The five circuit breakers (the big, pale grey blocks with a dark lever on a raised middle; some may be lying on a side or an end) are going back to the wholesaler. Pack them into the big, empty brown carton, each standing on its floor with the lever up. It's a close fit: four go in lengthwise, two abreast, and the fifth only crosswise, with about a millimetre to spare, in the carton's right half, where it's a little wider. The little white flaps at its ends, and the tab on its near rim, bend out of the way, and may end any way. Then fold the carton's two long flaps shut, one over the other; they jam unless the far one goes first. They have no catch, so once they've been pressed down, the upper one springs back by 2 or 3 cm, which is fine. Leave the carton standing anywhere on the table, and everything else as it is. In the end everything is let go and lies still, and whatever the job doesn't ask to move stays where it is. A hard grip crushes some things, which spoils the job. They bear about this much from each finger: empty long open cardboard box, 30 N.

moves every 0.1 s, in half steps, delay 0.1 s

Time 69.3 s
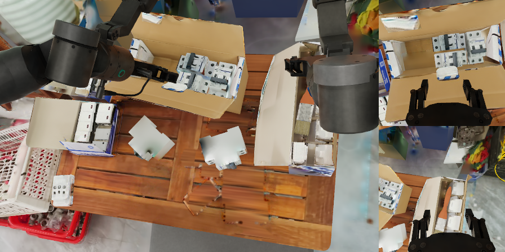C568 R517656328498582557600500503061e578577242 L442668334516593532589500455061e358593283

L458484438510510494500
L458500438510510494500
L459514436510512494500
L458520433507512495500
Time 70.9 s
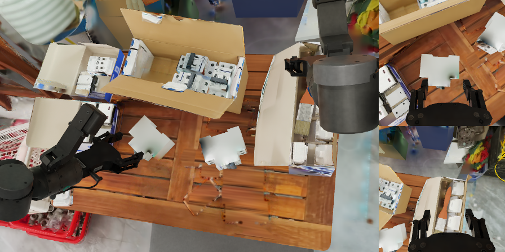C568 R517656328498582557600500503061e578577242 L421688303542578547574500433061e331589249

L489516490
L489516490501502498500
L491514491
L488516489500502500500
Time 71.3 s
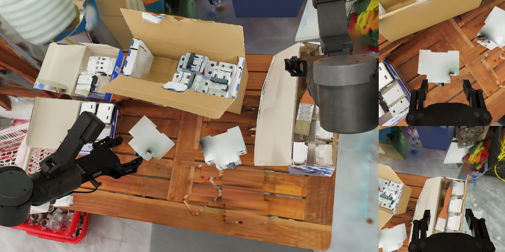C568 R517656328498582557600500503061e578577242 L420691301544577547573500432061e331589248

L489514490
L492510494
L496506495
hold
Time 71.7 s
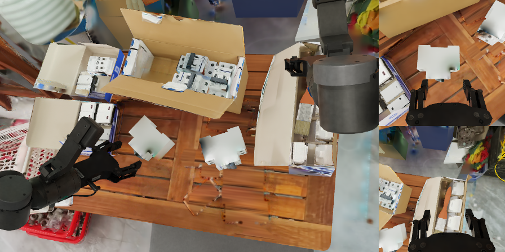C568 R517656328498582557600500503061e578577242 L418693300545576547572500431061e331589248

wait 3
L501518516508500493500
L502530530515500488500
L498530517508500493500
L499530506
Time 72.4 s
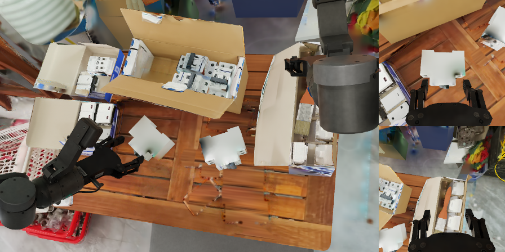C568 R517656328498582557600500503061e578577242 L419696303548571551573500431061e332592249

L504530506501500498500
L504528505
L504524502501500498500
L505518503
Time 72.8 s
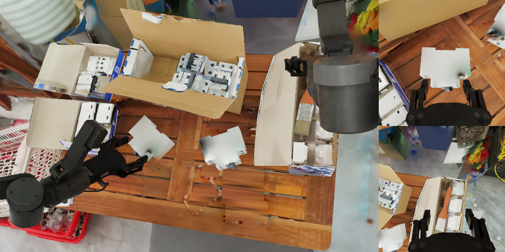C568 R517656328498582557600500503061e578577242 L419701305549570552573500431061e334596250

L502512501
L502510501
L502512501
L503516499
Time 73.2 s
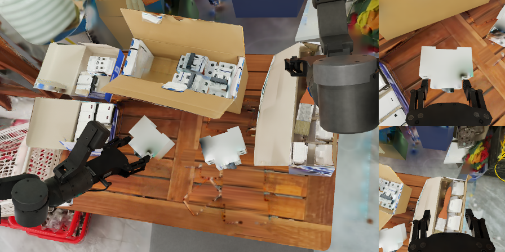C568 R517656328498582557600500503061e578577242 L419704305549569553573500431061e335598251

L503516499
L503510499
L503504499
hold
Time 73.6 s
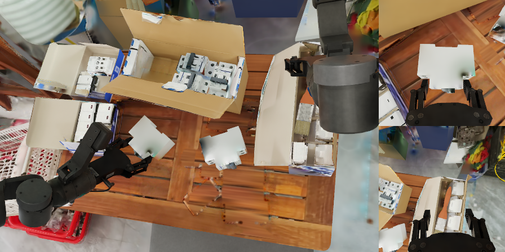C568 R517656328498582557600500503061e578577242 L419706306549569553573500431061e336600252

hold
hold
L503500499501502498477
L503500499500502500477
L500500500500500500486
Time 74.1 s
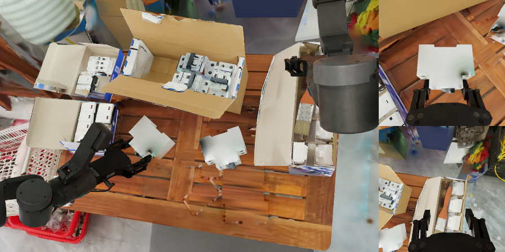C568 R517656328498582557600500503061e578577242 L420706306550569552572500431052e336600252

L500500500500500500487
L500500500500500500487
L500500500500500500487
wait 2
L504486493495504506490
L510472485489508512490
L509466487484512519490
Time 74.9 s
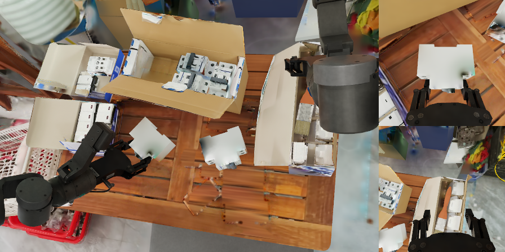C568 R517656328498582557600500503061e578577242 L420706304548573549571500429052e336598252

L507464495483514520490
L505462503482514522490
L505464503482516522490
L507466504484516523490
